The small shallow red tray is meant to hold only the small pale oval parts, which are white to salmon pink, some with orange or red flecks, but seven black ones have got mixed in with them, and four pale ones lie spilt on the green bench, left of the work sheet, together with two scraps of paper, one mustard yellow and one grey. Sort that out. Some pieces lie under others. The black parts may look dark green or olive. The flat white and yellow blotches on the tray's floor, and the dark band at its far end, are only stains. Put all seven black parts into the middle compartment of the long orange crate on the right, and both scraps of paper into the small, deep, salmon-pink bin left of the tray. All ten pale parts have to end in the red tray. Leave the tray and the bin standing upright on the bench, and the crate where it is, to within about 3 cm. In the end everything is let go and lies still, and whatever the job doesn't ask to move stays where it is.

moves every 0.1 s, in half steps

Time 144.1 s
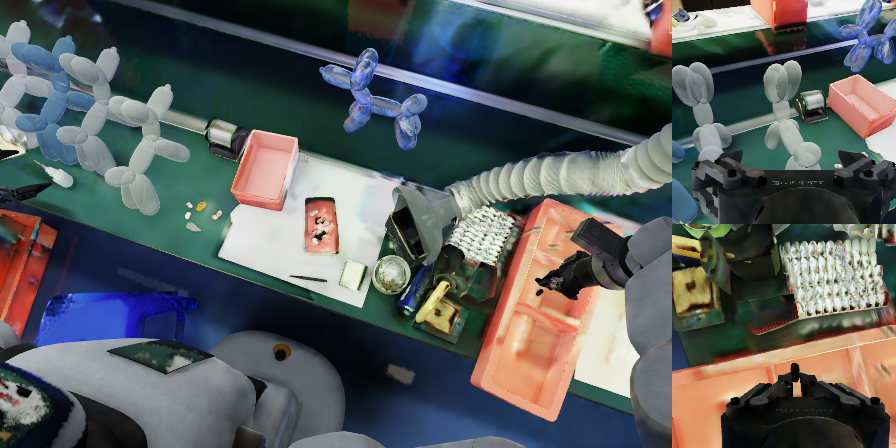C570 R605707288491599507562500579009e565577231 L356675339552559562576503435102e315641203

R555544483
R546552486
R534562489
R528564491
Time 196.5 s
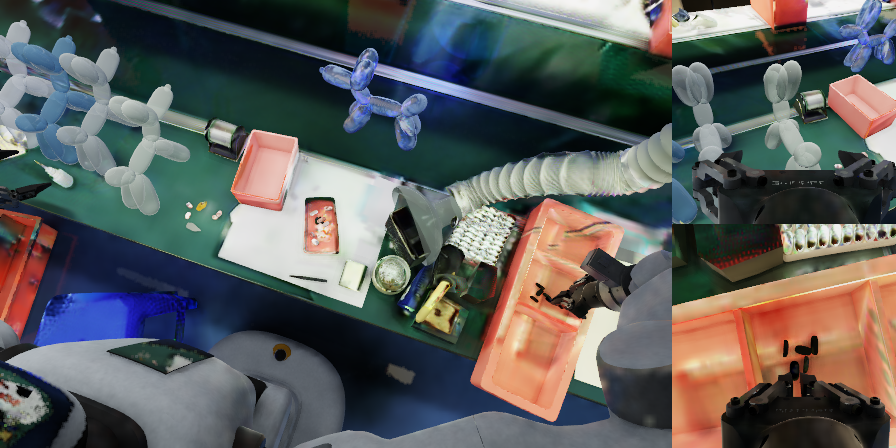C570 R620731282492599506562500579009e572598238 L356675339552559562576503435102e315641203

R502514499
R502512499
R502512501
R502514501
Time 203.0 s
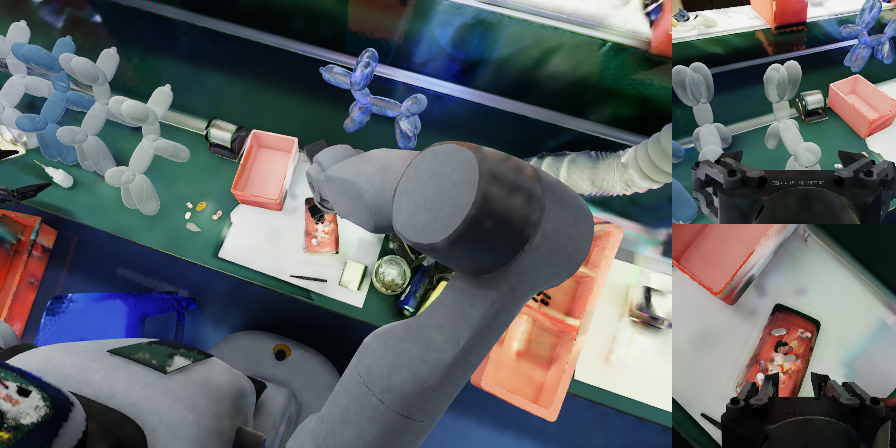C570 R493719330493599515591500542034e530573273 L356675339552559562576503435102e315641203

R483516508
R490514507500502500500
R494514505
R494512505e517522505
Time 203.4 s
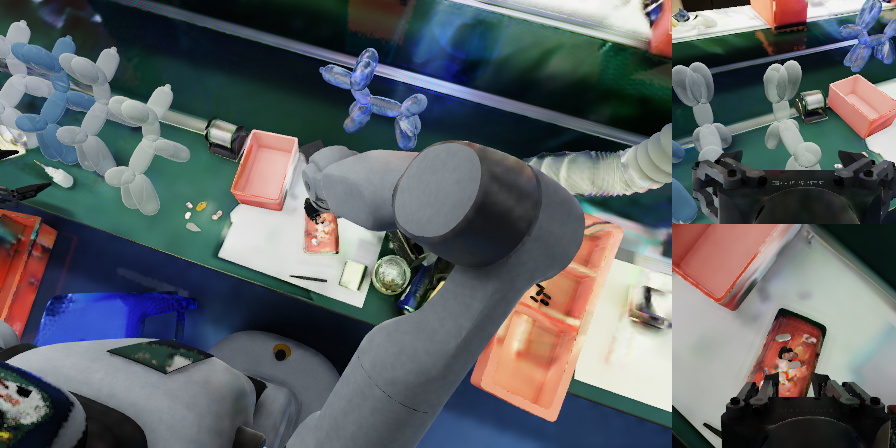C570 R491721331493599515591500541034e531577275 L356675339552559562576503435102e315641203

R494510505500502500500e522524504
R493510502
R493510502
R495508503
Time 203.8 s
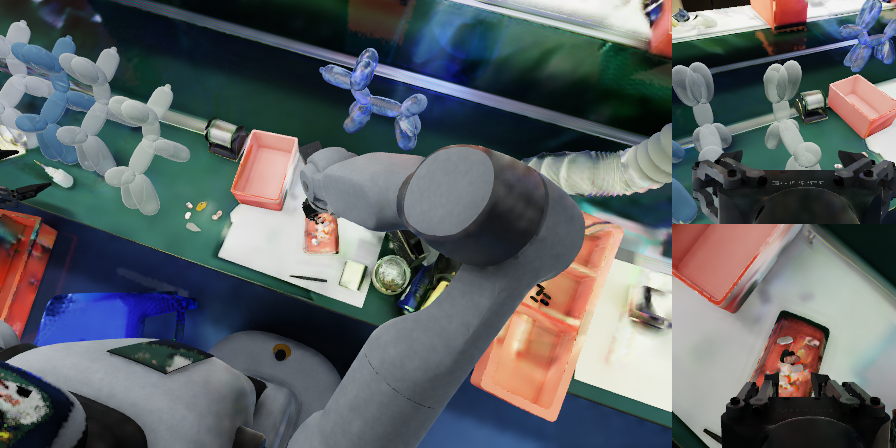C570 R490723332493599515592501540034e534580276 L356675339552559562576503435102e315641203

R498504501
Re509508498
Re509508498
hold
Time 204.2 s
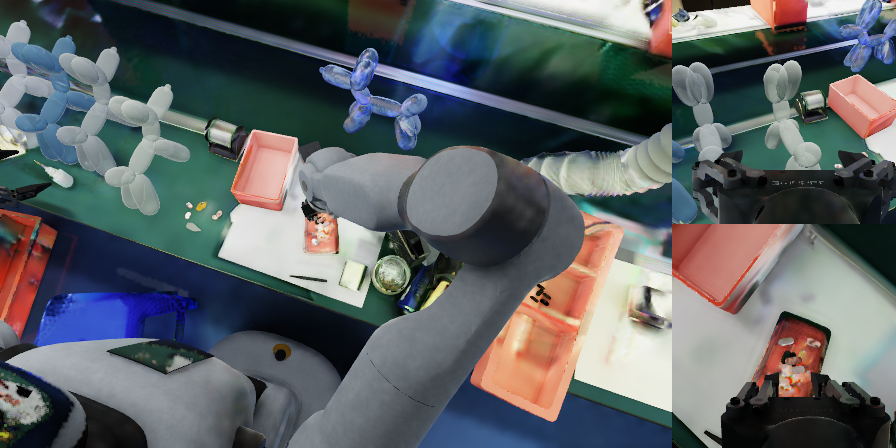C570 R490724332493599516592501540034e534581277 L356675339552559562576503435102e315641203

hold
hold
R499518504501502498495
R498538506500502500495
R494552505499500502495
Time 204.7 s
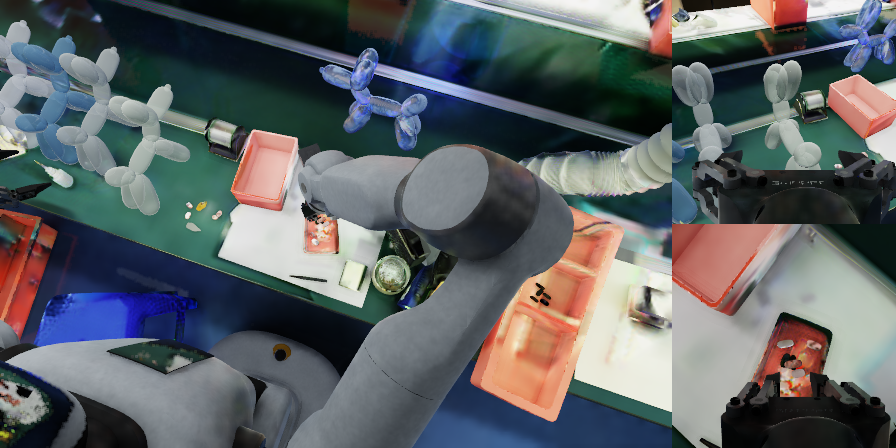C570 R490728333493598516592500539031e534585279 L356675339552559562576503435102e315641203

R498556508
R496550507e511554518
R496542505e517550513
R495528503
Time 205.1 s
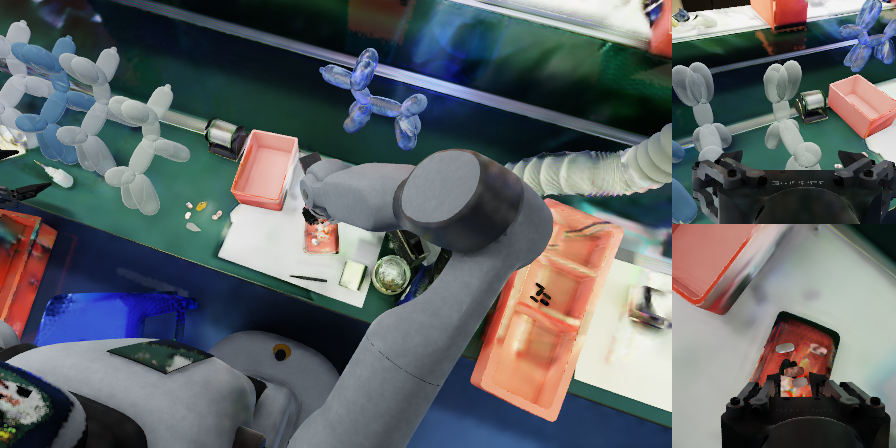C570 R489738334493598516592500540030e535593282 L356675339552559562576503435102e315641203

R497520503
R499510504500500500495
R498504501501500498495e506510500
R498500501501500498493e507508498
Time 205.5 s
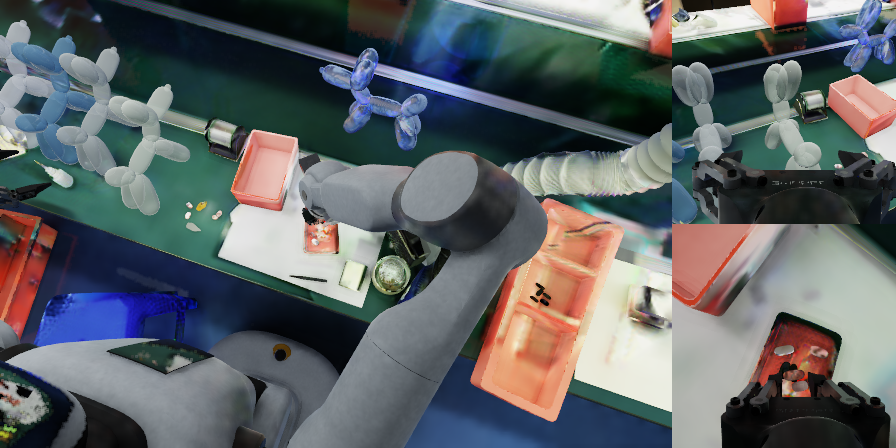C570 R489739335494599516592499539026e536596283 L356675339552559562576503435102e315641203

R498500499499500502493
R501500498499500502493
R501500498500500500493
R500500500500500500493
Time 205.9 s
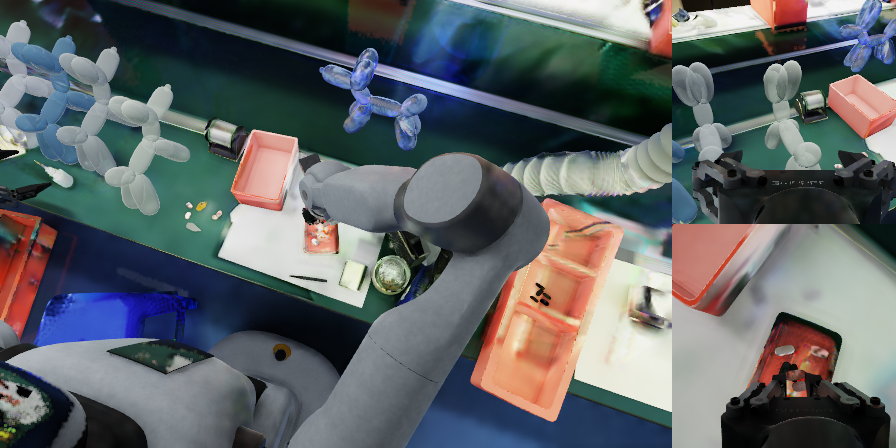C570 R489739335493598516592500539019e536596283 L356675339552559562576503435102e315641203

R498500499500500500493
R498500499500500500493
R500500500500500500493
R501500498500500500495
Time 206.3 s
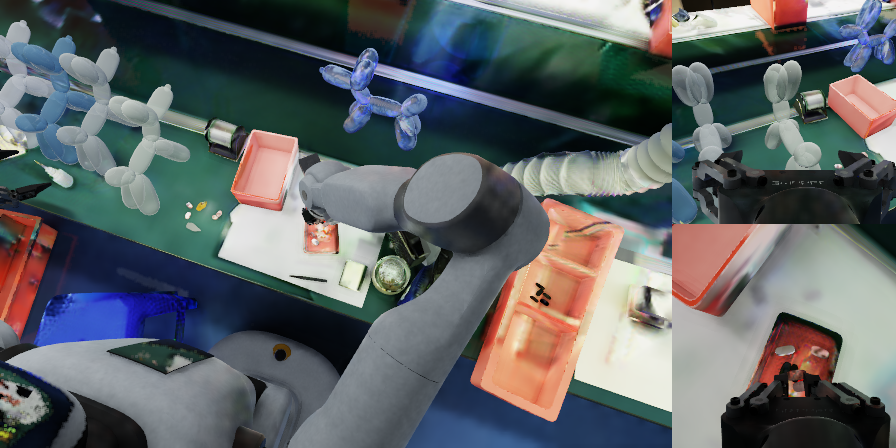C570 R489739335493598516592500539016e536596283 L356675339552559562576503435102e315641203

R501500498500500500495
R502486494500500500506
R503474490
R507478475
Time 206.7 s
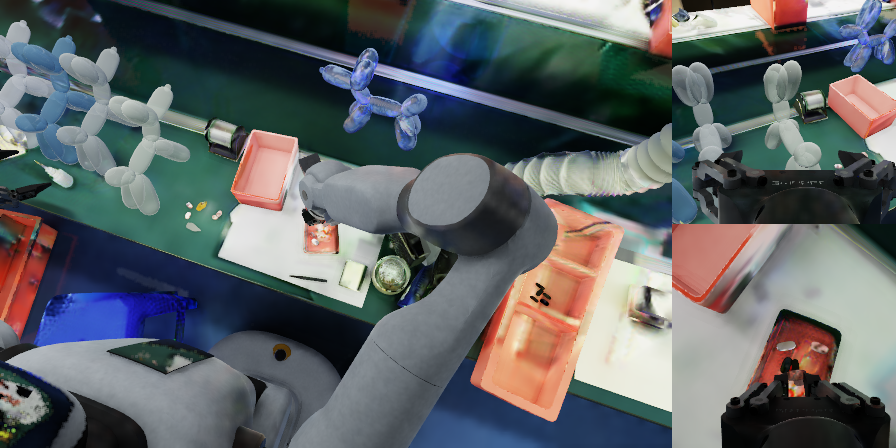C570 R489737333493598516592500539016e538594281 L356675339552559562576503435102e315641203

R510490457
R511504455
R509510469
R506516485
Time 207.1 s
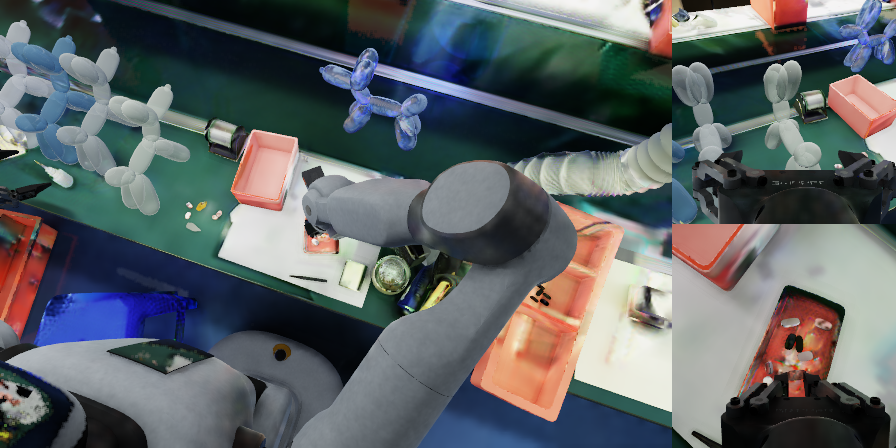C570 R491737326493598516592500539016e540593279 L356675339552559562576503435102e315641203

R502522492
R503516497500500500514e508518502
R504506501500500500514e509512498
R501500502500500500510
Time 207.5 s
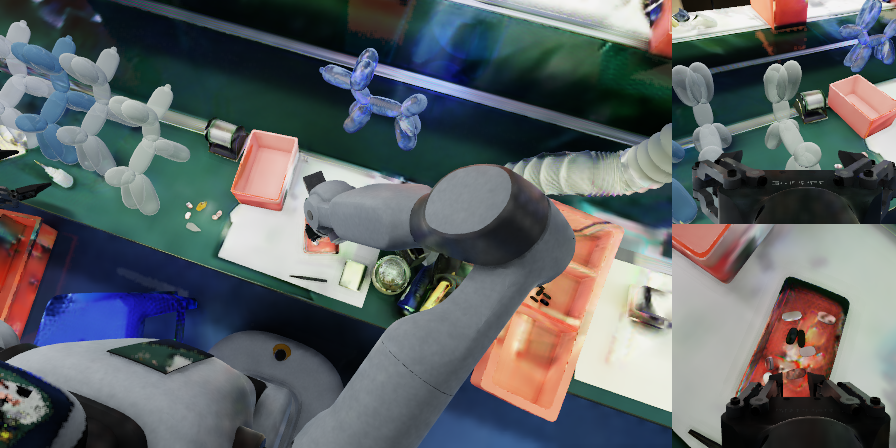C570 R491740325493599516592500540027e542595279 L356675339552559562576503435102e315641203

R501498504
hold
hold
hold
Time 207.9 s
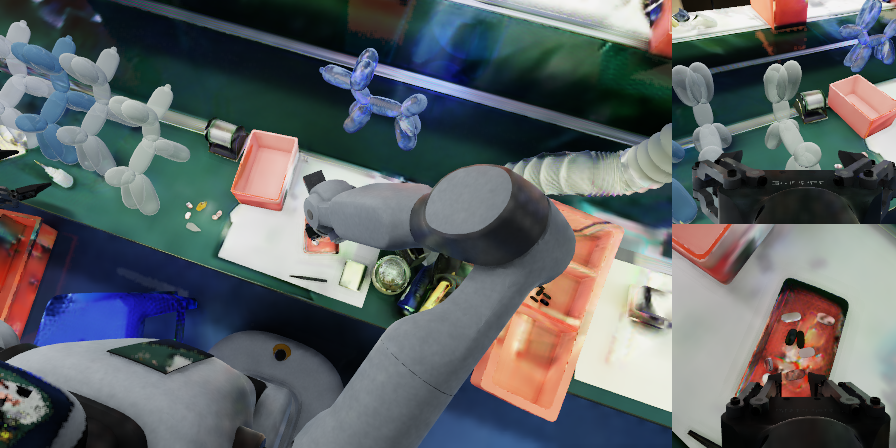C570 R491740325493598516592500540028e542595279 L356675339552559562576503435102e315641203

R501480502
R499458502
R496442515
R495438526
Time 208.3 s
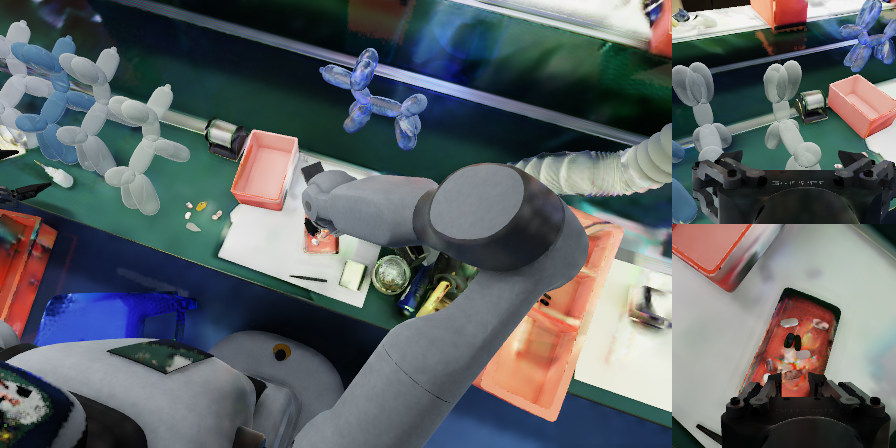C570 R491731327493599515592500540028e541590277 L356675339552559562576503435102e315641203

R493444531
R494452534
R494474519
R497490510e487486502
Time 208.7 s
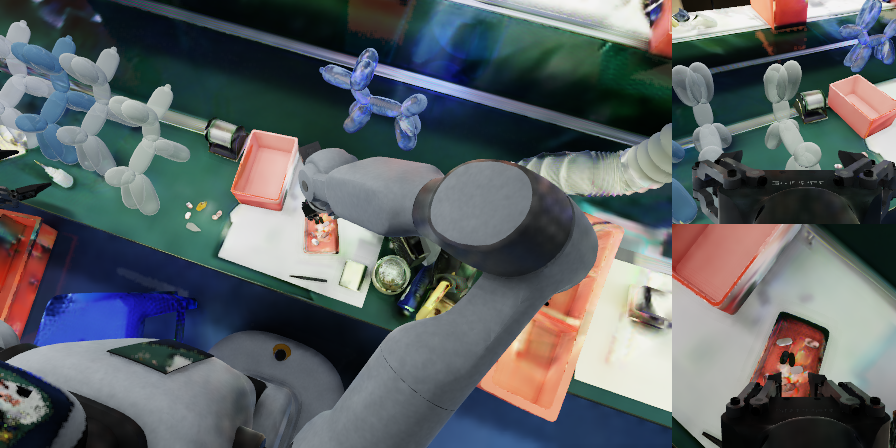C570 R490724332493598516592500540028e540585275 L356675339552559562576503435102e315641203

Re489490503
hold
hold
hold
hold
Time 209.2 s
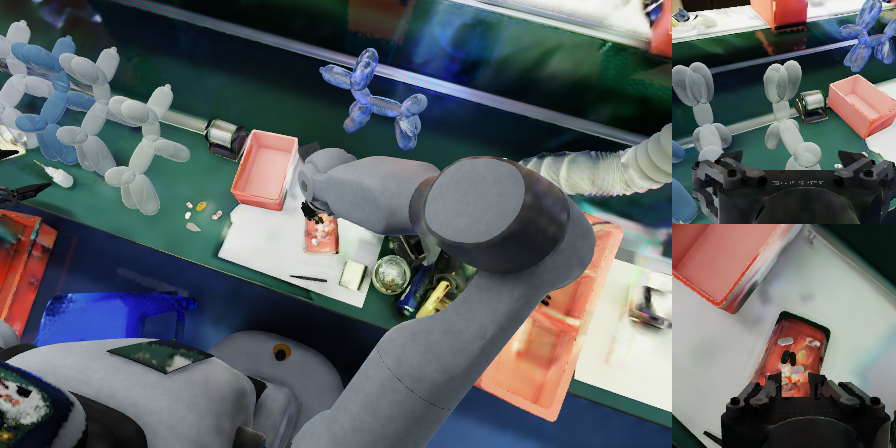C570 R490724332493599516592500540028e539585276 L356675339552559562576503435102e315641203

R501520502500498500485
R501540504500498500485
R501552502498496499489
R501548502
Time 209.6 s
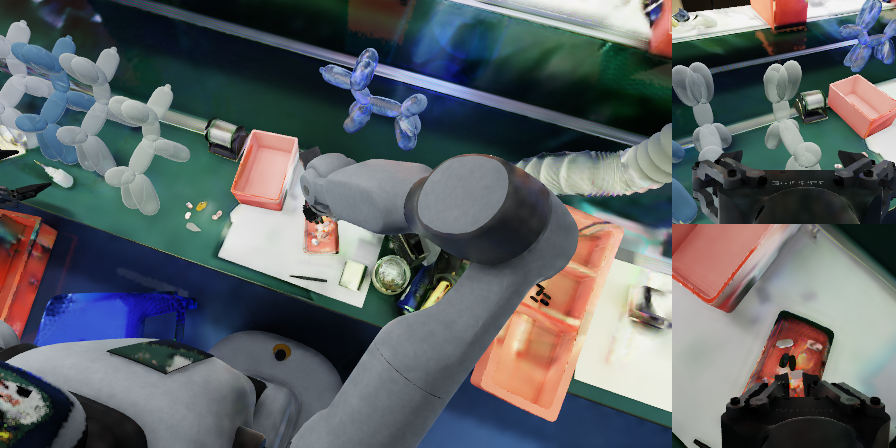C570 R490730333493598516591500542015e538589278 L356675339552559562576503435102e315641203

R501540502
R502524501
R499520502
R499520504
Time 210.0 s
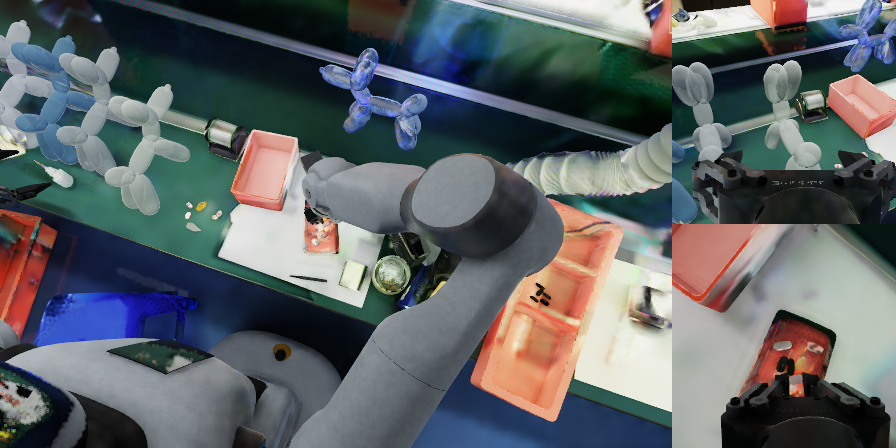C570 R490736334493599516591500542015e538593281 L356675339552559562576503435102e315641203

R498520499
R500516500
R500514500500498500500
R500512500
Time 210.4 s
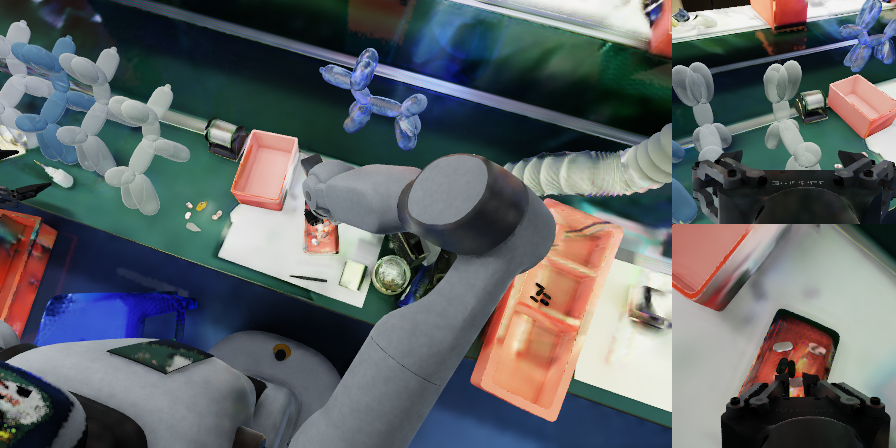C570 R490739334493599516591500542015e537595282 L356675339552559562576503435102e315641203

R498512499
R498514501
R500512500
R501506498e509512498
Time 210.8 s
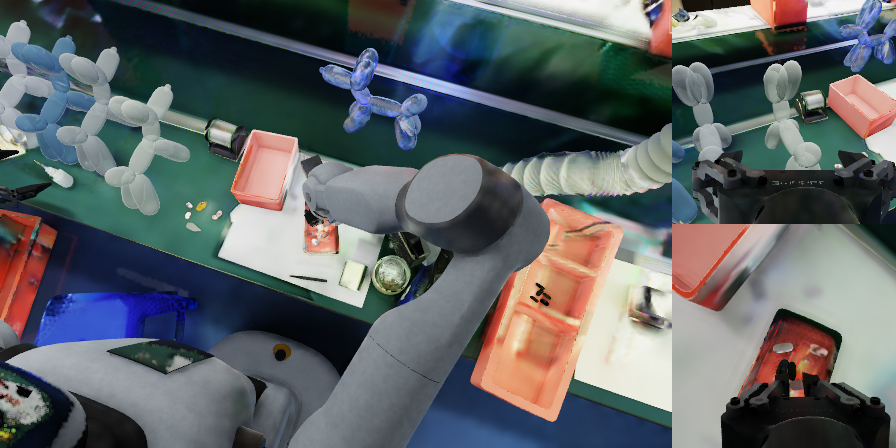C570 R490741334493599516591500542015e537597283 L356675339552559562576503435102e315641203

Re509508496
hold
hold
hold
R501500498500500500495
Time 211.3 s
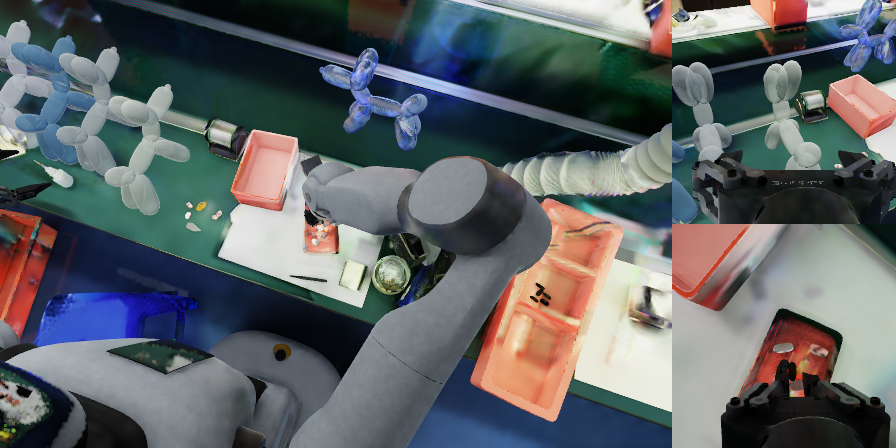C570 R490741334493599516591500542014e538598282 L356675339552559562576503435102e315641203

R500500500500500500495
R500500500500500500494
R500500500500500500495
R500500500500500500495
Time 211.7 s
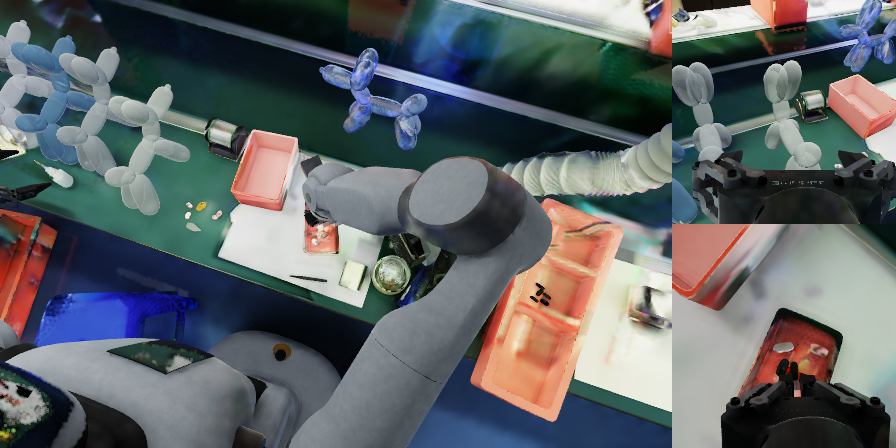C570 R490741334493599516591500542008e538598282 L356675339552559562576503435102e315641203

R500500500500500500495
R500500500500500500495
R500500500500500500495
R500478500500500500506
R502458501
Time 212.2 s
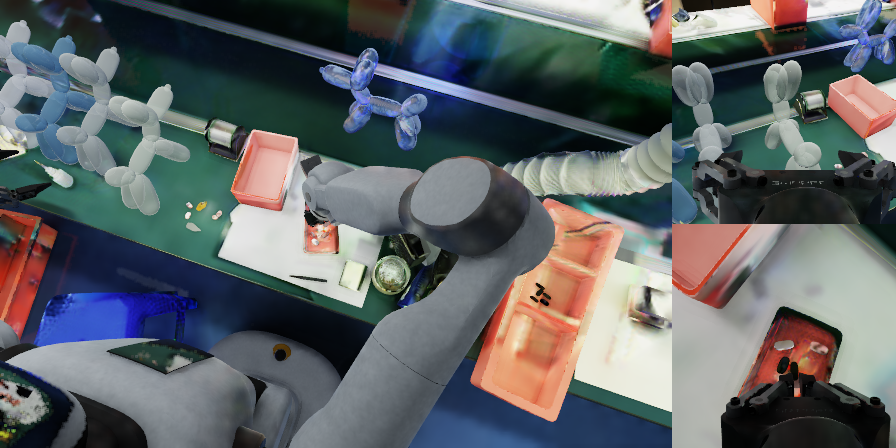C570 R490738334493599515590500543007e539596281 L356675339552559562576503435102e315641203

R513442499502488501500
R523438494500476500500
R536440490500470500500
R541442489502466501500e497434466
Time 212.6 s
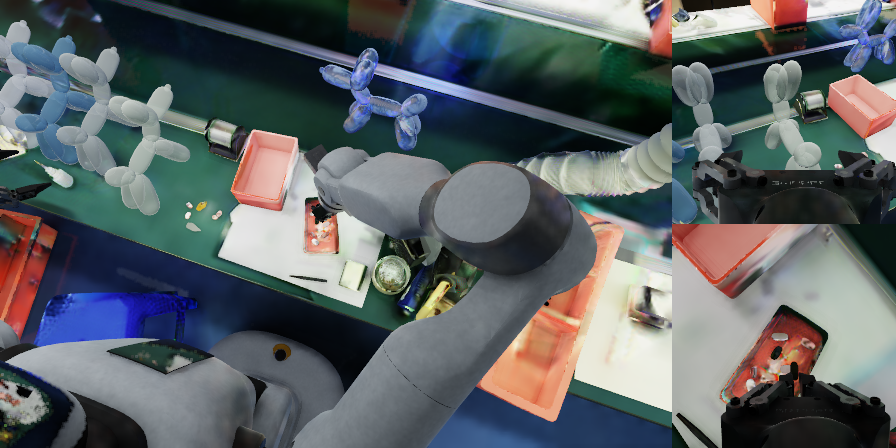C570 R495727332489598514581501559007e541587275 L356675339552559562576503435102e315641203

R540450484500470500500e484434470
R539456488501472498500
R521476493501484498500
R509492498e492488498
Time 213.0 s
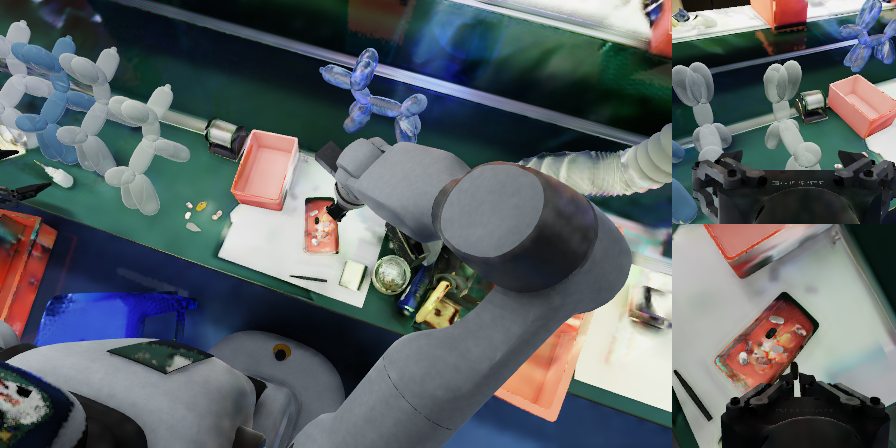C570 R500720331488598513570500571007e540578270 L356675339552559562576503435102e315641203

hold
hold
hold
hold
R513488489
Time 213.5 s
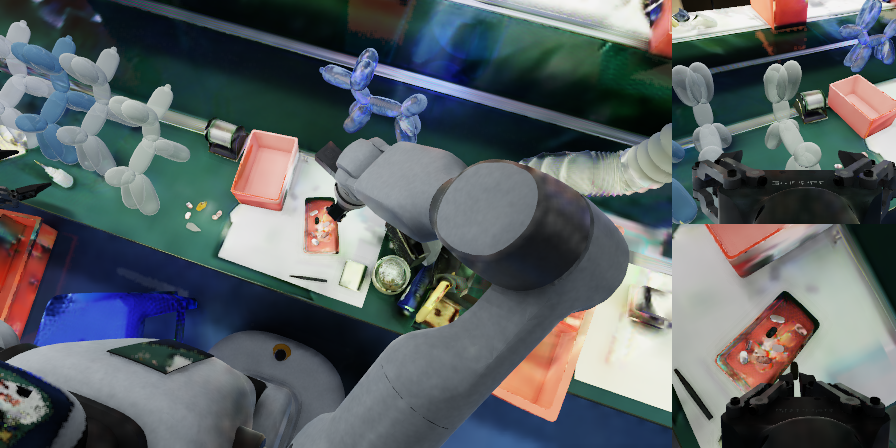C570 R501719330488599512570500571007e540577270 L356675339552559562576503435102e315641203

R529476477
R544468469
R547464466498498499500e495452461
R550464464e486448461
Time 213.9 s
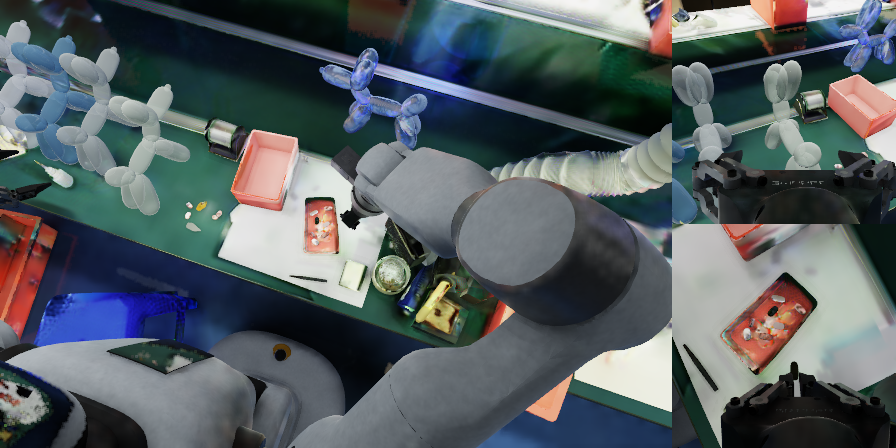C570 R509713324487599511570501572007e542571262 L356675339552559562576503435102e315641203

R558466467
R556470464
R556470464501500498500
R558474467e495468461
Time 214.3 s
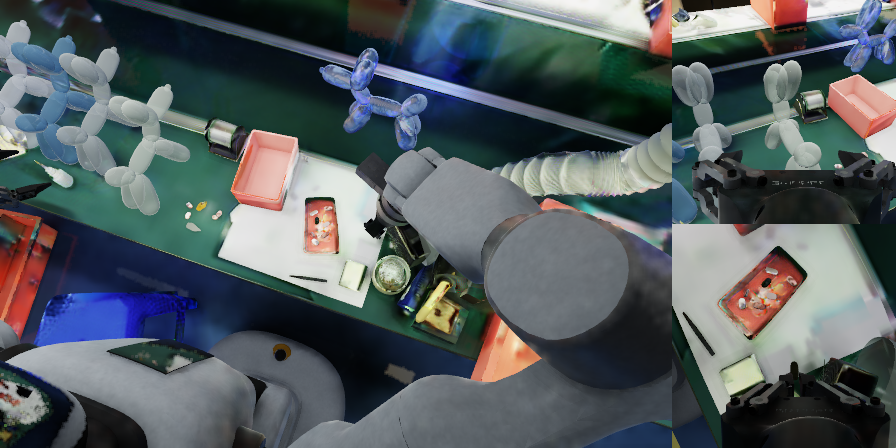C570 R520707317488599511569500572007e543564253 L356675339552559562576503435102e315641203

R559476469498498499500e491470466
R567480469
R567482476
R567486476
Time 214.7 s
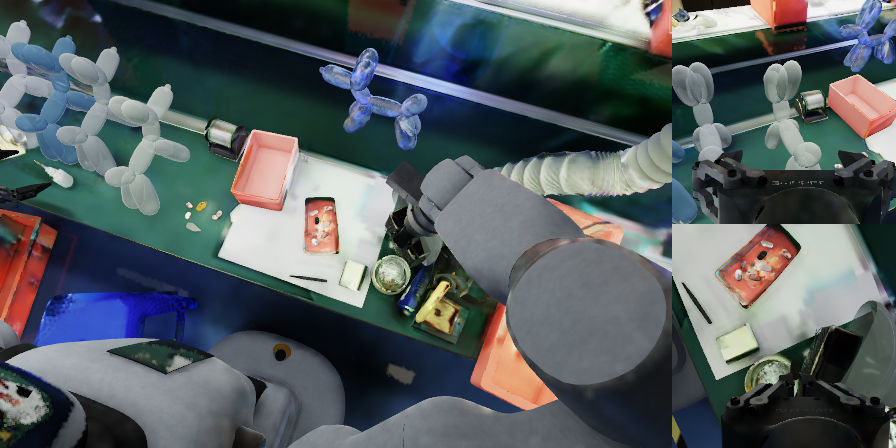C570 R532703310489599510568501574008e544560246 L356675339552559562576503435102e315641203

R567488476501500498500
R569492478
R570494481
R572496481500500500500
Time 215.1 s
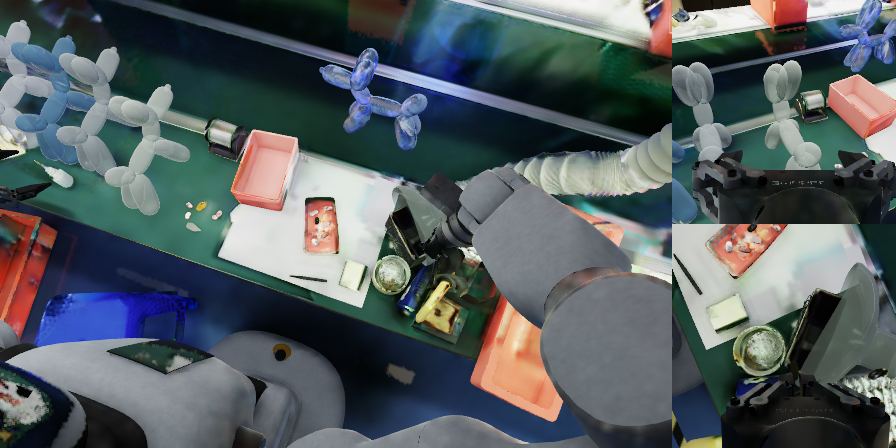C570 R545702305489599509567501574008e547560240 L356675339552559562576503435102e315641203

R571498483
R573500484501500498500
R573500484
R573500484
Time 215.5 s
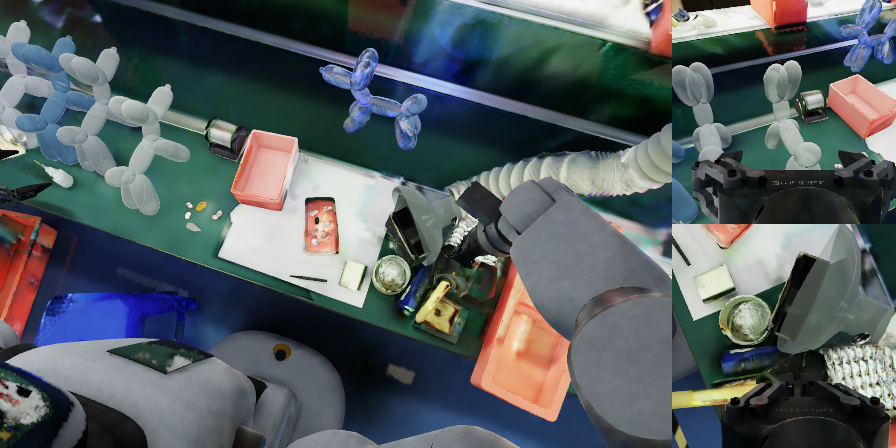C570 R557702301489599509566501575008e550561237 L356675339552559562576503435102e315641203

R573500484501500498500
R573502484
R573504484
R575506484499500498500
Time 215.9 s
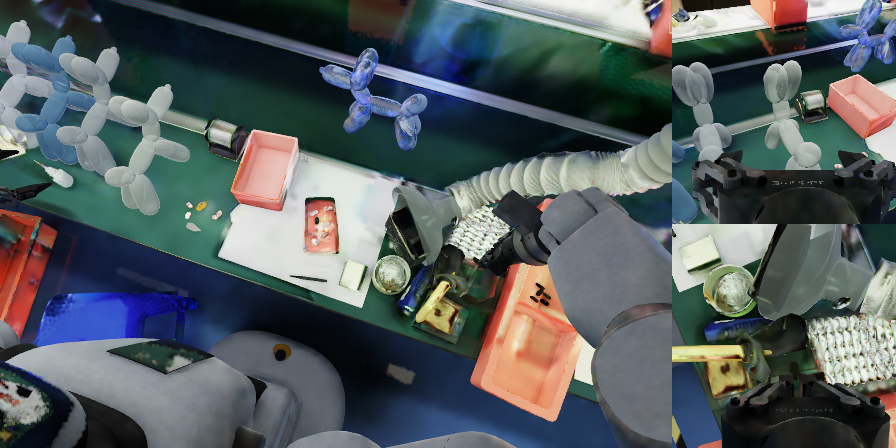C570 R573702298490599509565500576008e554564234 L356675339552559562576503435102e315641203

R575506484
R575506486
R575506486500500500500
R576506489
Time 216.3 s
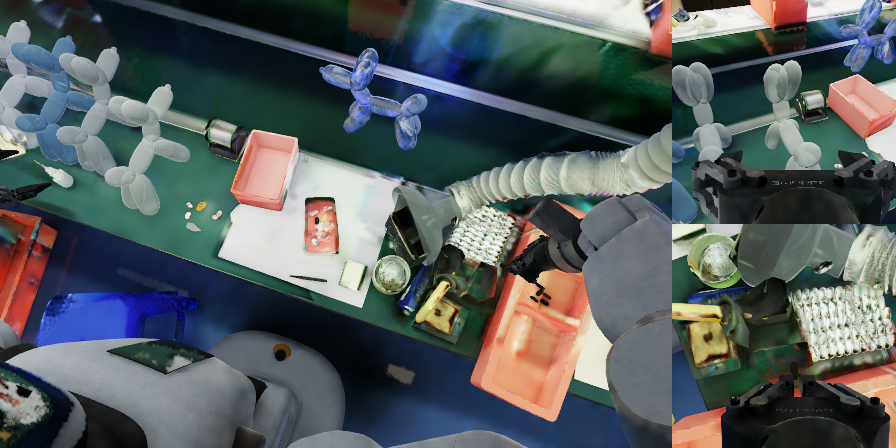C570 R587703295490599508564500576008e558569234 L356675339552559562576503435102e315641203

R578508489499500498500
R576510489
R576510489499498498500
R578510489
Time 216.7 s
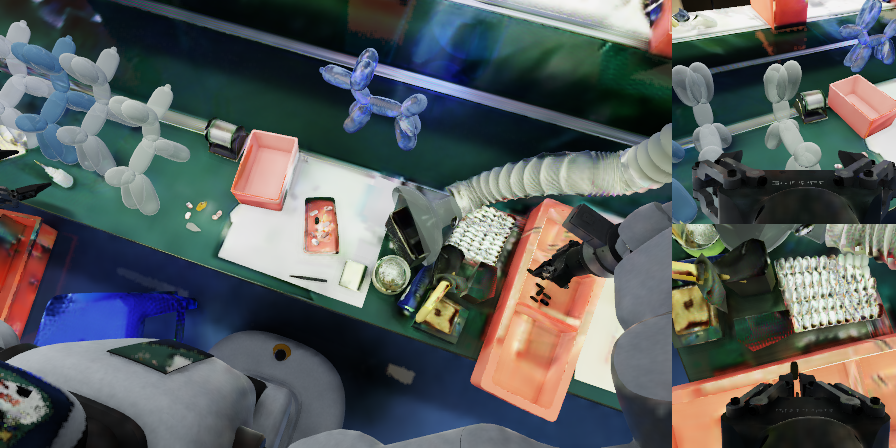C570 R602705293490599507563501577008e562575236 L356675339552559562576503435102e315641203

R577512493
R574520494
R571528493499500498500
R562540493
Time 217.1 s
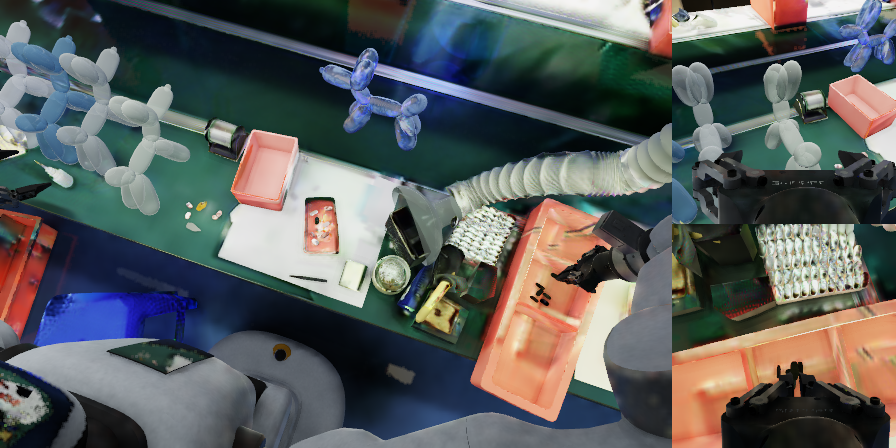C570 R615710291491599506563501578008e566584239 L356675339552559562576503435102e315641203

R556548495501498498500
R543558494
R535562494
R520540497
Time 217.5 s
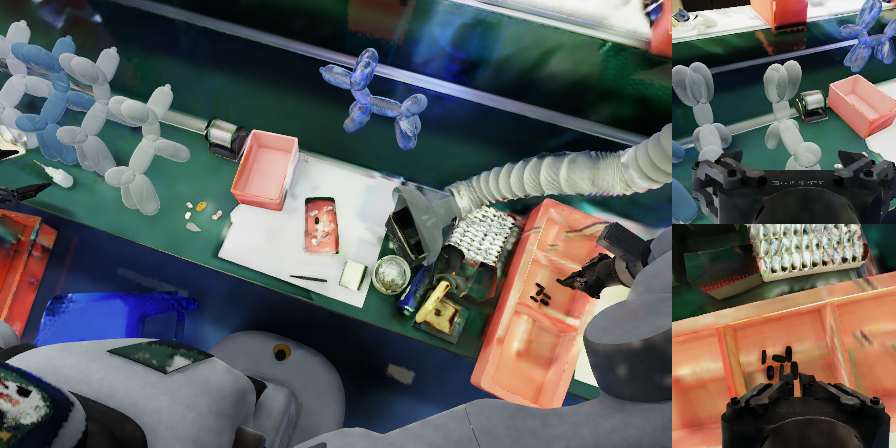C570 R622720291491599506562500578008e569595243 L356675339552559562576503435102e315641203

R513534498
R510536503
R505540497
R504530499
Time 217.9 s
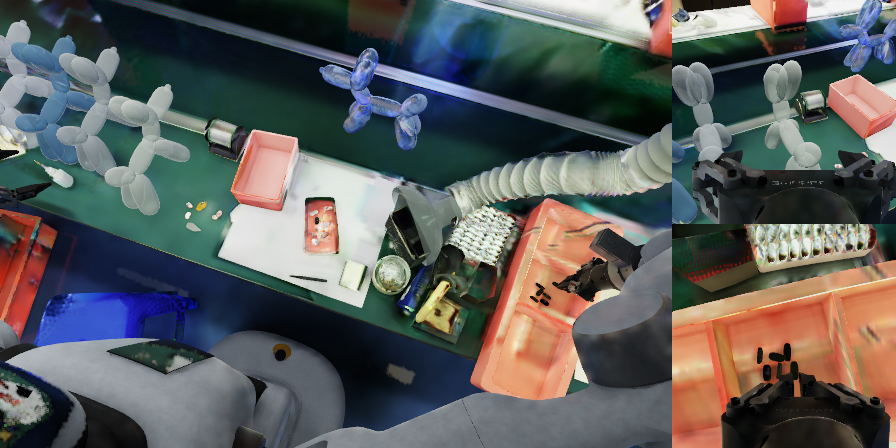C570 R624727290491599506562500578008e570601245 L356675339552559562576503435102e315641203

R504524501
R504520501
R504516501
R504514501
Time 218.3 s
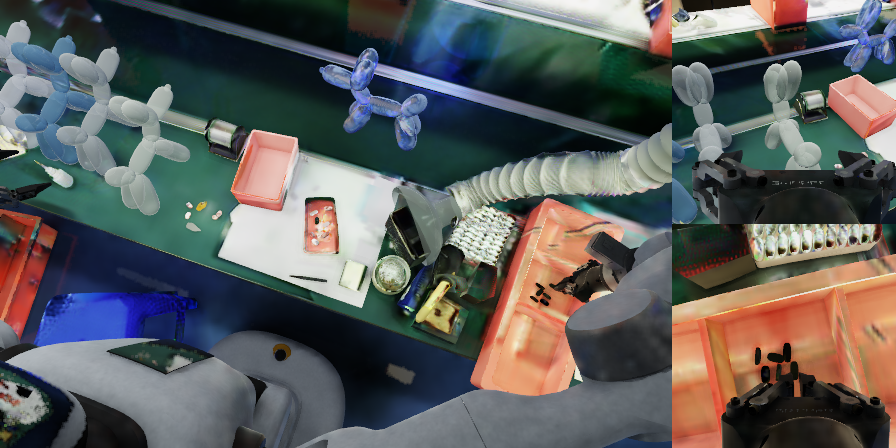C570 R624731290491599506562500578008e570604246 L356675339552559562576503435102e315641203

R502512501
R502512501
R501512502
R501510502
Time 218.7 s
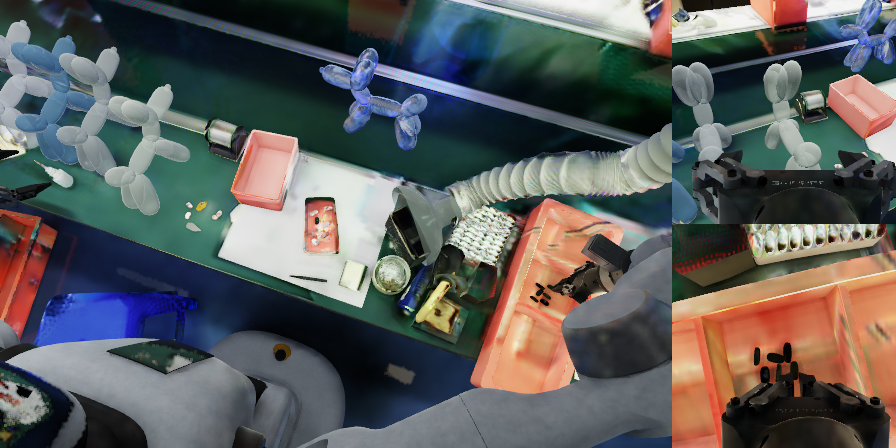C570 R624734290491599506562501578008e571605247 L356675339552559562576503435102e315641203

R501506502500500500524
R503502503501500498524
R501500502501500498518
R500500500500500500506
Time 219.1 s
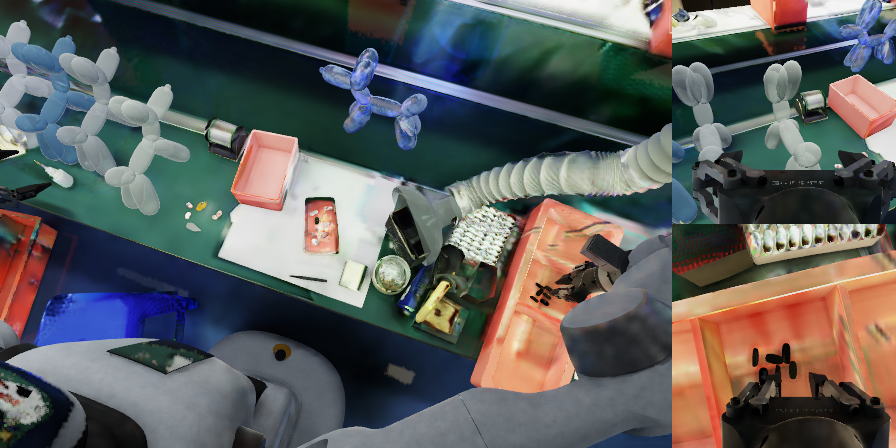C570 R624734290492599507563500578029e571606247 L356675339552559562576503435102e315641203

hold
hold
hold
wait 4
R500478500
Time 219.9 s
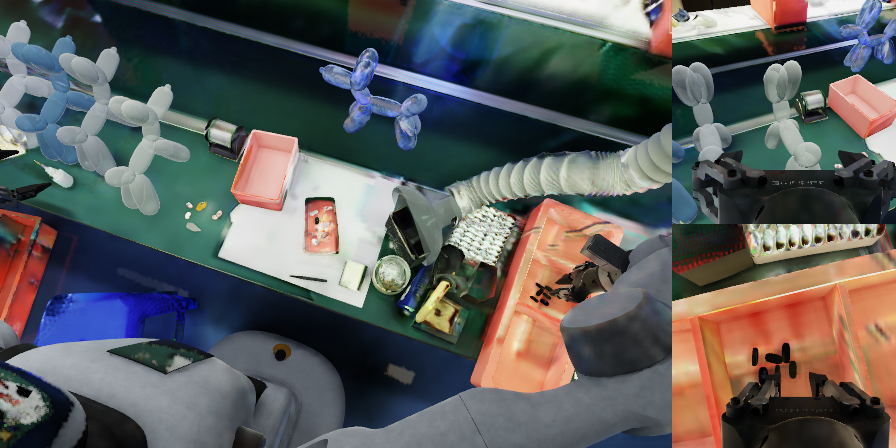C570 R624734290492599506562500578030e570605246 L356675339552559562576503435102e315641203

R500456500
R499436502
R494432498
R484432499
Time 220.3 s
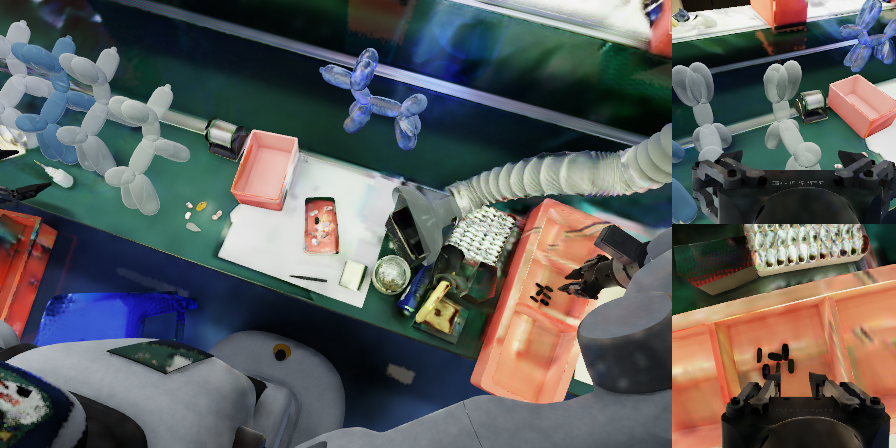C570 R623721291492599507563500578030e569596243 L356675339552559562576503435102e315641203

R475434499
R462440503500504500500
R453444505500506500500
R440456506499508502500
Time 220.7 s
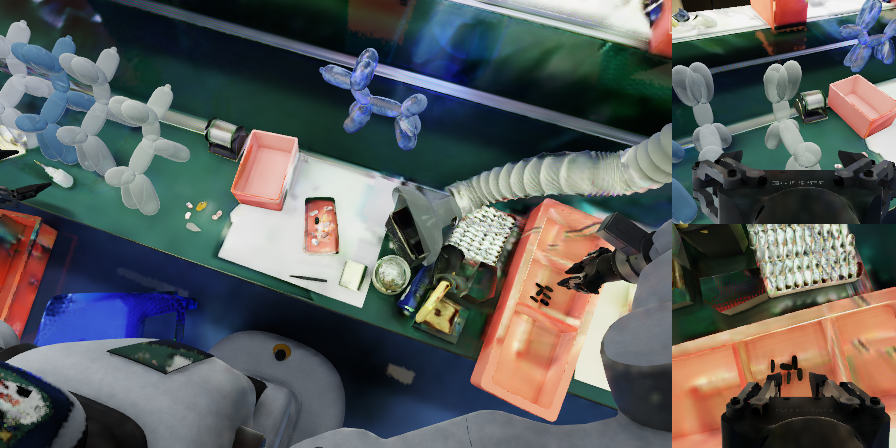C570 R617711291492599507565500576030e567585239 L356675339552559562576503435102e315641203

R436466504502510501500
R428478504502510501500
R424484503499510502500
R424488505499508502500
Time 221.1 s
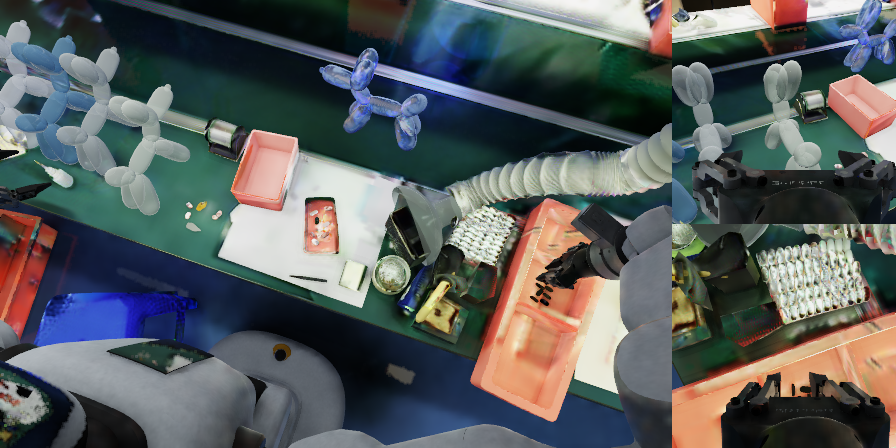C570 R602705293493599508571499570030e562574235 L356675339552559562576503435102e315641203

R426490506499508502500
R425492507499508502500
R427492508502508501500
R424492509502508501500e486476483
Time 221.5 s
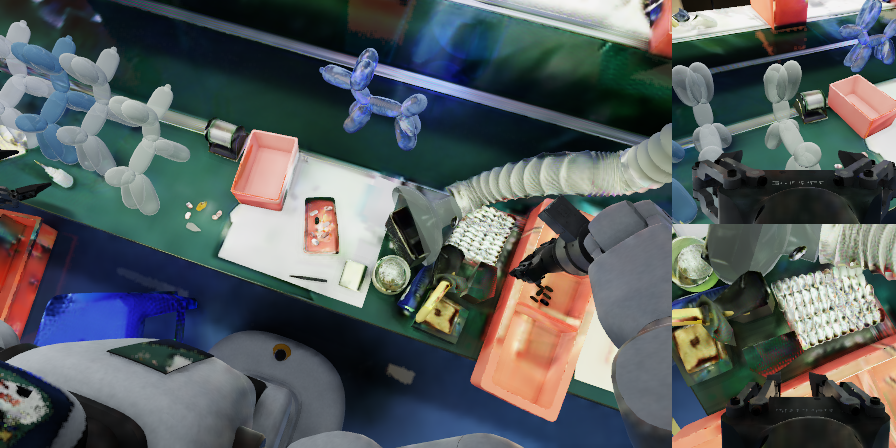C570 R588703295493599510576499565030e558568233 L356675339552559562576503435102e315641203

R424492509499510502500
R423494515499508502500
R427494514502508501500
R427496514502508501500
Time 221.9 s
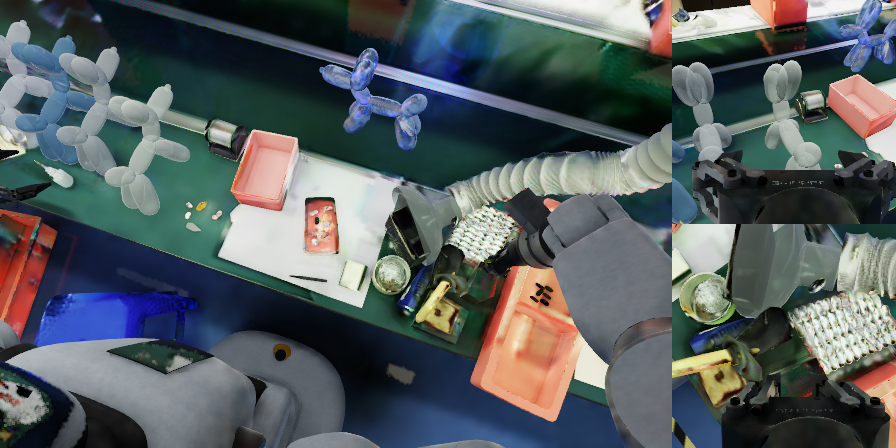C570 R574702298493599511581499558030e555564232 L356675339552559562576503435101e315641203

R427496514499508502500
R427498516499508502500
R428498519500508500500
R427498516500506500500
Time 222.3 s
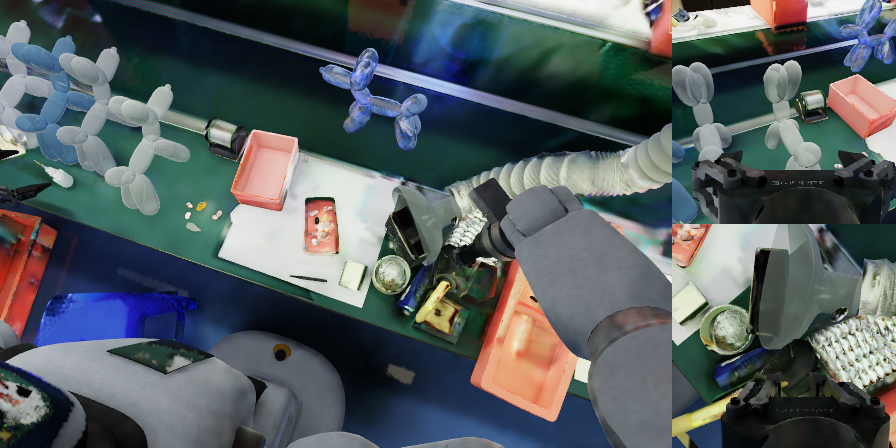C570 R560702302494599512585499552030e552562234 L356675339552559562576503435101e315641203

R429498517500506500500
R429498517500508500500e461476534
R429500517500508500500e450474542
R433504514498506499500
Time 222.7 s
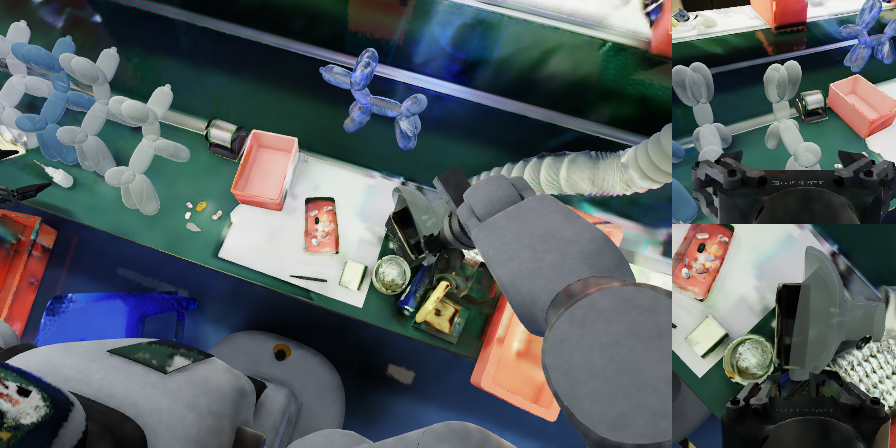C570 R545701307494599513589499546030e545558240 L356675339552559562576503435101e315641203

R433506514500508500500
R432506518500508500500e455484541
R429508515498508501500e444484548
R437512517499506498500
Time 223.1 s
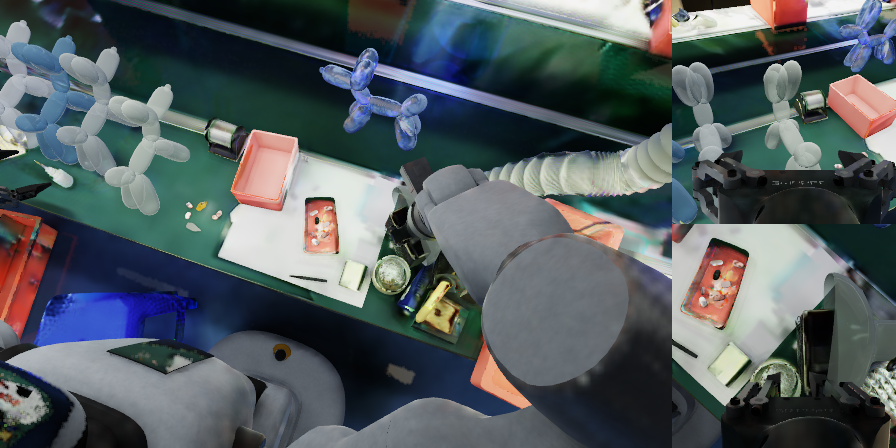C570 R532702311494599514592500539030e537556247 L356675339552559562576503435101e315641203

R435514517500508500500
R432516518500508500500
R434518518500508500500
R436522519500506500500
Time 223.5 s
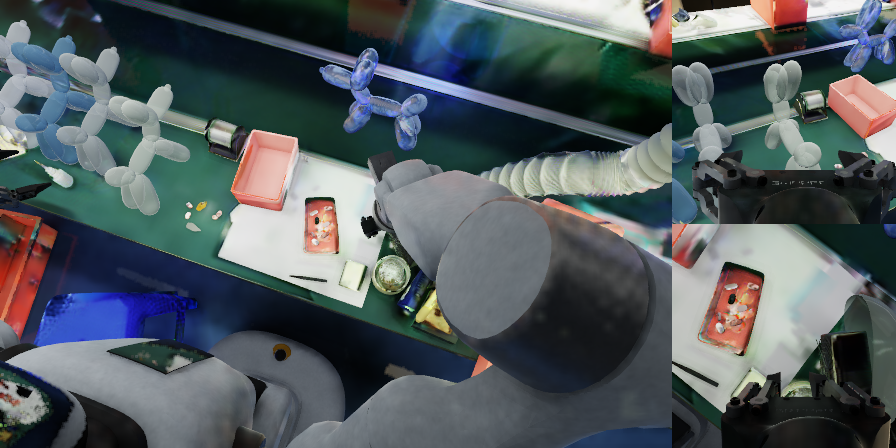C570 R518705316495599515595500532030e532557255 L356675339552559562576503435101e315641203

R438524522498506499500
R437524523498508499500
R440524526500508500500e506532535
R442528527502508501500e524542534
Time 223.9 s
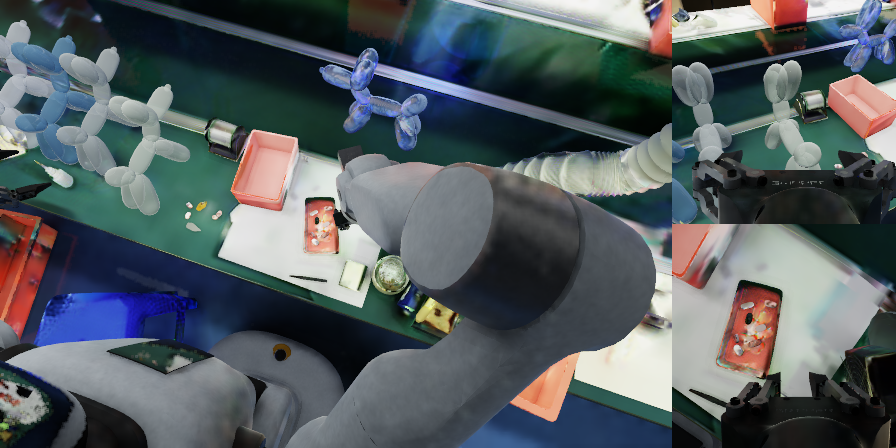C570 R506710321497599515597499526030e529562263 L356675339552559562576503435101e315641203

R438530528501510502500
R438530528499508502500
R444528528500506500500e510548538
R468518518e536546519
